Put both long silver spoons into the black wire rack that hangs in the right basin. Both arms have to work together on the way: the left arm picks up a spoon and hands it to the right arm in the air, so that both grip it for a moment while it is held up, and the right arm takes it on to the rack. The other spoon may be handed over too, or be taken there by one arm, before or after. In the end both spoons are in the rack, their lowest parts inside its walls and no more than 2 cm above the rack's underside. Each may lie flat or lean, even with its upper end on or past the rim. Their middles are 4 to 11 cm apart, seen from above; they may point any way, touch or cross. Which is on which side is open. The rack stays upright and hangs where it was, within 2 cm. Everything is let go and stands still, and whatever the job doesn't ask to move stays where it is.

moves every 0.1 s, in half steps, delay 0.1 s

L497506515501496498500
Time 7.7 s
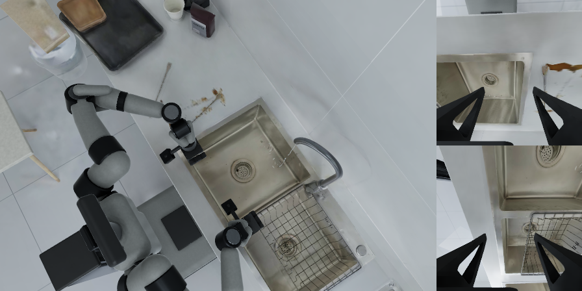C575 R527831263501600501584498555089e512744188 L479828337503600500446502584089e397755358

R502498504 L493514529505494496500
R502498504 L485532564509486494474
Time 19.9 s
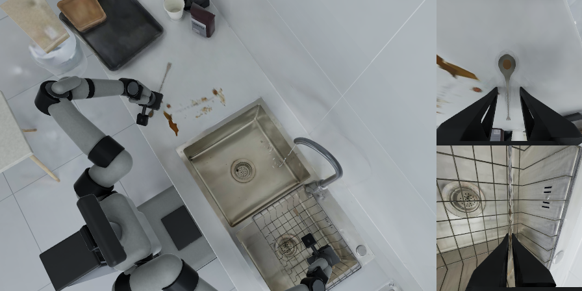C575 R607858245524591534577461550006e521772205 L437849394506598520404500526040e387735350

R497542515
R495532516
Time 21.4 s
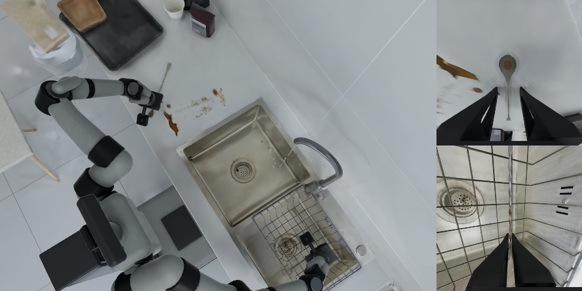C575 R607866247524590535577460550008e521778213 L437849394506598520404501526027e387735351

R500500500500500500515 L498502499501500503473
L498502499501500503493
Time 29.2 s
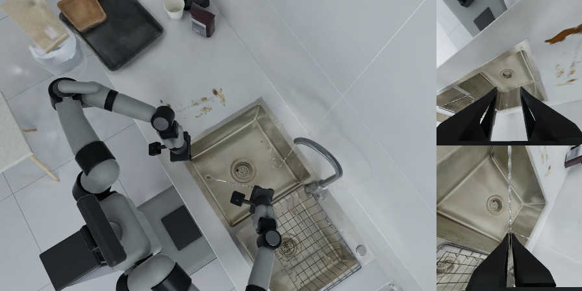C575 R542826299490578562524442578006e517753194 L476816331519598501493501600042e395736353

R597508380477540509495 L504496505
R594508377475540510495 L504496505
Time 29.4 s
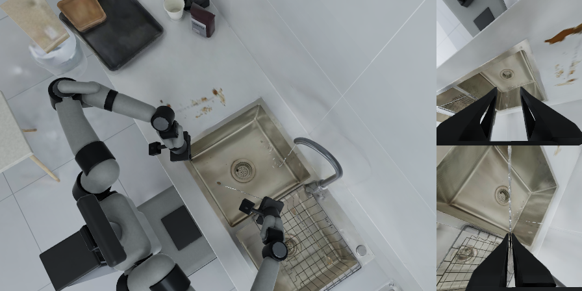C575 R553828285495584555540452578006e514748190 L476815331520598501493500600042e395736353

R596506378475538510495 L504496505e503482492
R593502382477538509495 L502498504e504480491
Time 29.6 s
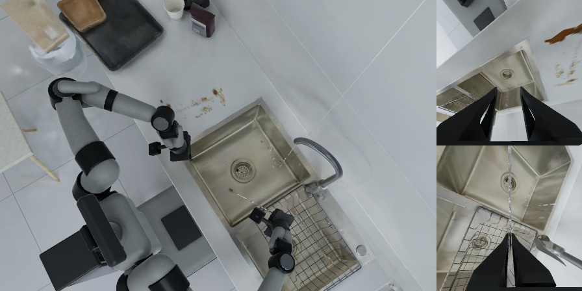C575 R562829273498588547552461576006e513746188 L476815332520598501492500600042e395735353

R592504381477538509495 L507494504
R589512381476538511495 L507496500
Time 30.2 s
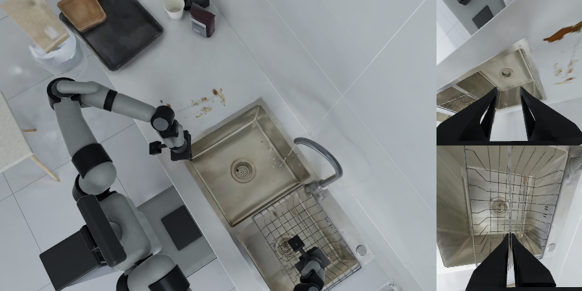C575 R587833240504597525580481557006e514747188 L477815332520598502492500600042e395733352

R520602487497504505495 Le504482491
R510598499 L503494502
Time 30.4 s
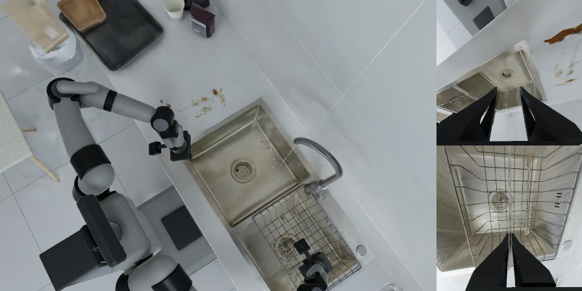C575 R591845236503598521583486553006e517754192 L476816332519598501492501600042e395732351

R503590509 L505494503
R502576516
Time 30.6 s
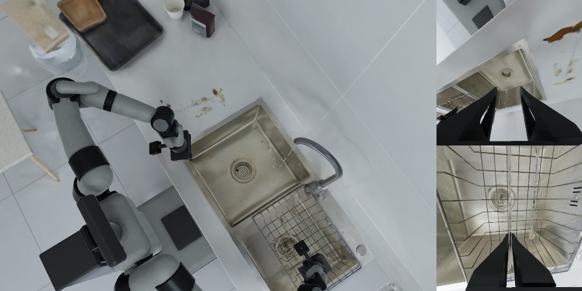C575 R592854235502598521583487554006e518761195 L477815332520598502492500600042e395731351

R504566517 L497504498
R504552512
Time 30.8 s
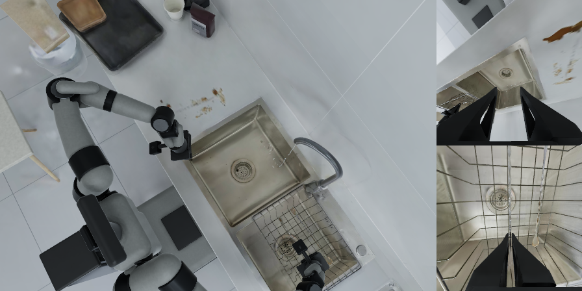C575 R592860236502598521583487554006e519765198 L477814332521598502492500600042e395731351

R502542511
R502530511 Le503486492
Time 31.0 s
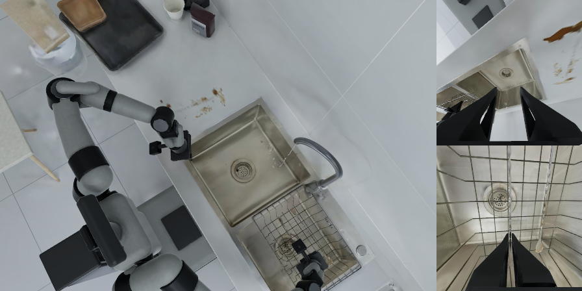C575 R592864236502598521583487554006e520769200 L477815332520598502492500600042e395731351

R502520508 Le504484491
R503510507 L503494502
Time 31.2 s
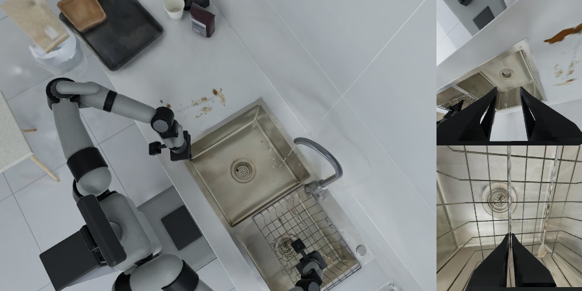C575 R592867237501598521583487554006e520770202 L476816331519598501492501600042e396730350

R504504505 L505494503
R504500505
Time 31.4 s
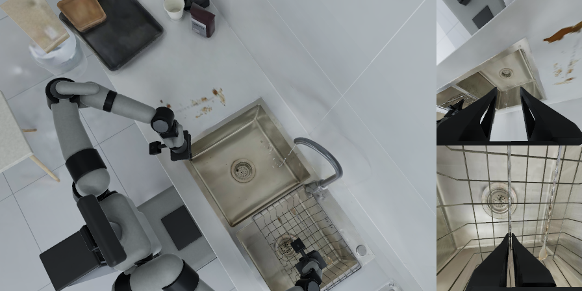C575 R592867237501598521583487554006e520771202 L477815332521598502492500600042e396729350

R502500504 L497502501
R501500506 L498502499
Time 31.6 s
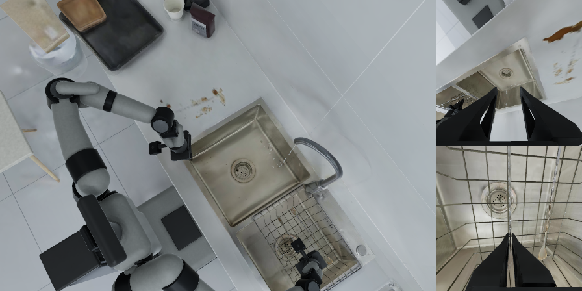C575 R592867237501598521583487554006e520771202 L477814332521598502492500600042e396729350

R502500504
hold
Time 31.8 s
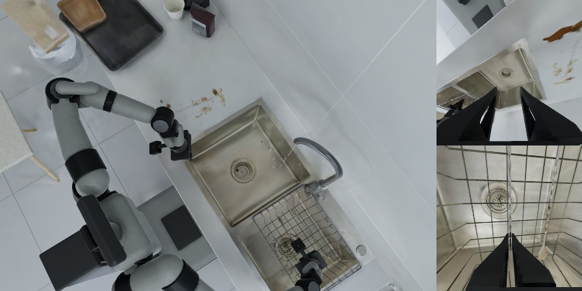C575 R593867237502598521583487554006e520771202 L477815332520598502492500600042e396729350

hold
hold
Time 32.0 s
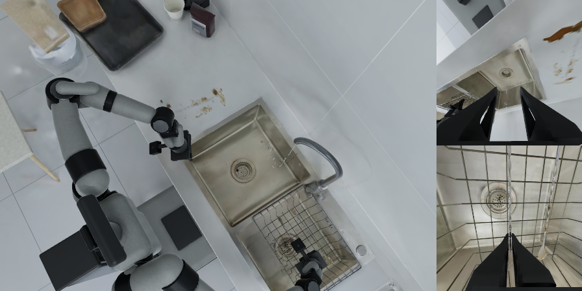C575 R593867237502598521583486554006e520771202 L477815332521598502492500600042e396729350

hold
hold
R500500500500500500518
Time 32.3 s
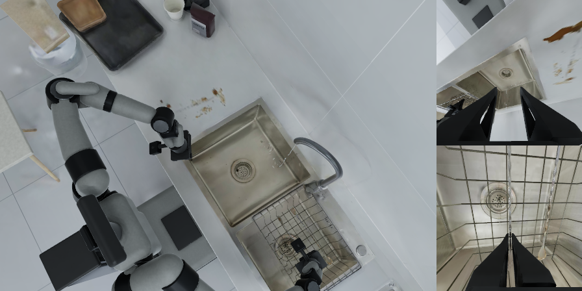C575 R593867237502598521583486554006e520771202 L477815332520598502492500600042e396729350

R500500500500500500518
R500500500500500500515
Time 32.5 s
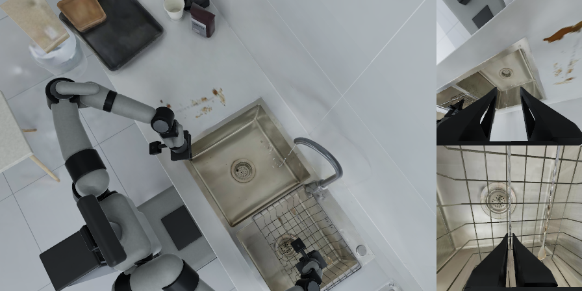C575 R593867237502598521583486554020e520771202 L477815332520598502492500600042e396729350

hold
hold
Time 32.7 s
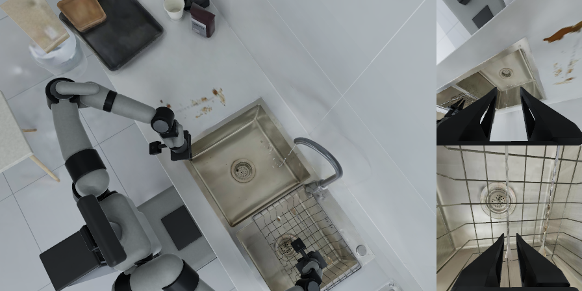C575 R593867237502598521583486554022e520771202 L477815332520598502492500600042e396729350

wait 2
R498486499
R499472497
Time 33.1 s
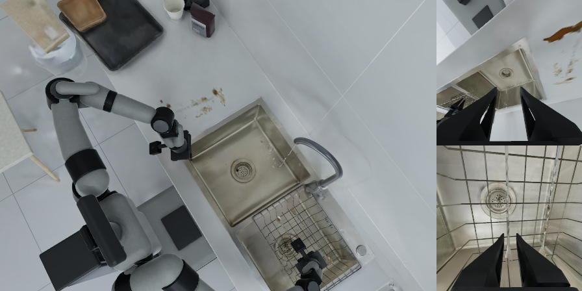C575 R592867239502597522583486554022e520771202 L477815332520598502492500600042e396729350

R499440490
R509408472
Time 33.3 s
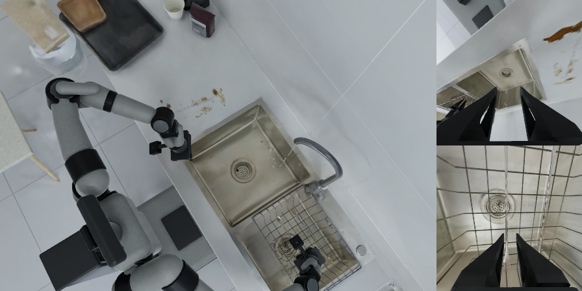C575 R591864241501597524582486555022e519768200 L477815332520598502492500600042e396729350

R513390468
R509394472
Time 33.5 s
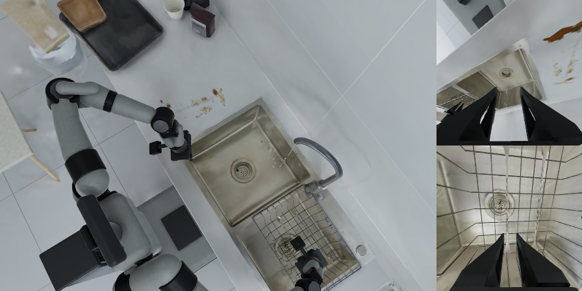C575 R592853239502597524582485555022e519761196 L477815332520598502492500600042e396729350

R504416476
R501436477
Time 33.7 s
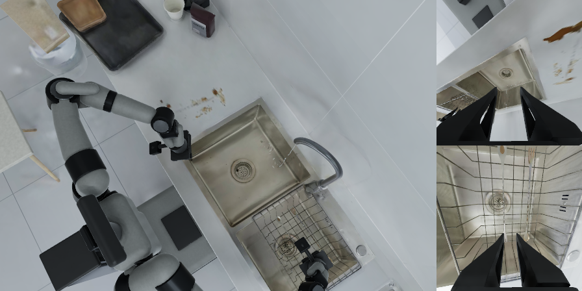C575 R593843238503597524582484555022e518756193 L477815332520598502492500600042e396729350

R499458480
R496472483
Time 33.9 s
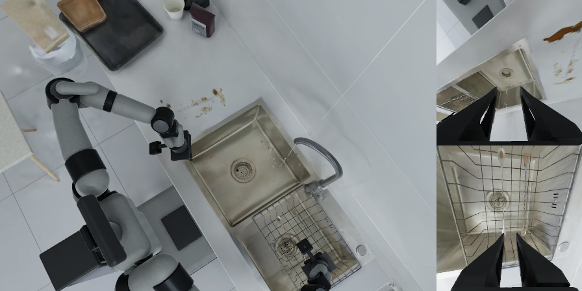C575 R593839237503597524582484555022e517753192 L477815332520598502492500600042e396729350

R497486486
R499492490
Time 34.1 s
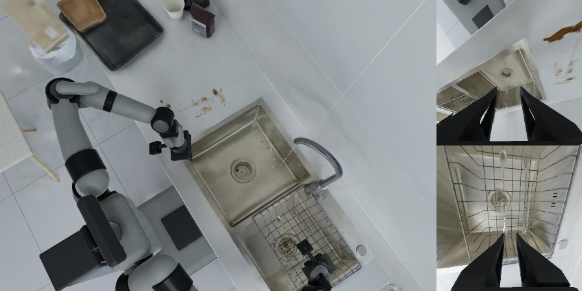C575 R592838237503597523582485555022e516752191 L477815332520598502492500600042e396729350

R499498490
R497498491
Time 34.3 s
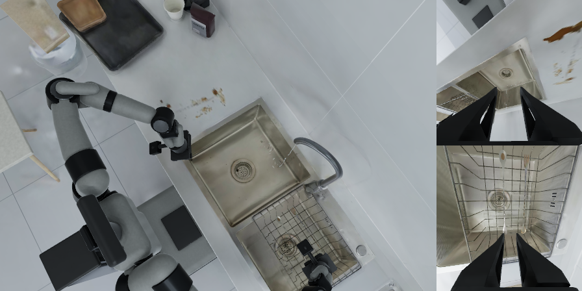C575 R592838237503597523582485555022e516752191 L477815332520598502492500600042e396729350

R498498492
R499498490
R499498490
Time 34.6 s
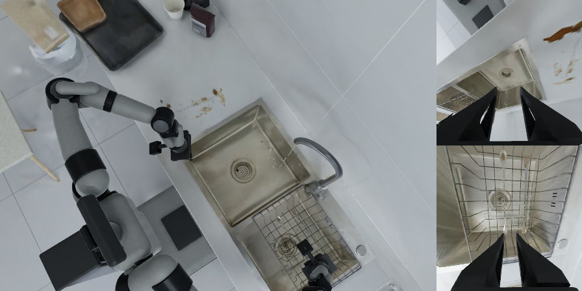C575 R592838236502597523582485555022e516751191 L477815332520598502492500600042e396729350

R499498494
hold
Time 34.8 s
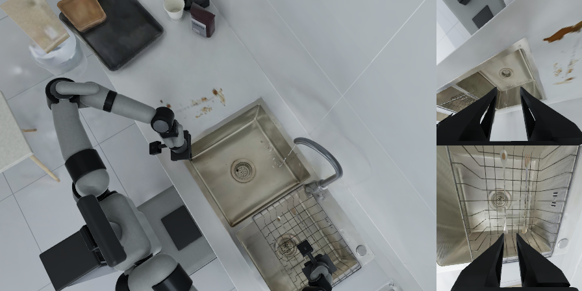C575 R592838235502597523583485554022e516751191 L477815332520598502492500600042e396729350

hold
hold
